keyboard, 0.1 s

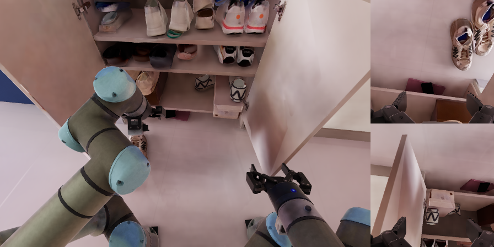R 238 500 229, 7 51 86, -100 6 4, 88. L -161 489 431, -1 88 47, -100 0 -4, 88. Camera 746, -3 78 63, 100 3 0

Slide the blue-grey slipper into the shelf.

L> d1 r1 w6 i2 x7
